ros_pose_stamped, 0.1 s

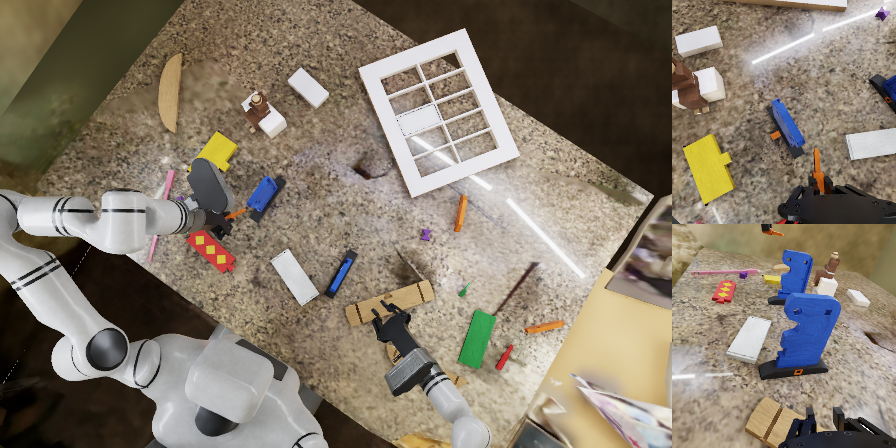R 279 -187 67, 36 73 -58, 93 -29 22, 24. L 292 202 185, 21 -13 -97, -54 -84 0, 11. Camera 292 -54 1163, 10 5 -99, 48 -88 1
right_pose: {position: {x: 0.2786, y: -0.1871, z: 0.0665}, orientation: {x: -0.686, y: -0.566, z: -0.417, w: 0.187}}
right_gripper: {position: 0.0244}
left_pose: {position: {x: 0.2916, y: 0.2019, z: 0.1850}, orientation: {x: 0.952, y: -0.281, z: 0.119, w: 0.034}}
left_gripper: {position: 0.0112}

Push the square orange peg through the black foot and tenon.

right_pose: {position: {x: 0.2846, y: -0.1806, z: 0.0651}, orientation: {x: -0.679, y: -0.581, z: -0.400, w: 0.202}}
right_gripper: {position: 0.0240}
left_pose: {position: {x: 0.2882, y: 0.1730, z: 0.1837}, orientation: {x: 0.934, y: -0.334, z: 0.119, w: 0.050}}
left_gripper: {position: 0.0000}
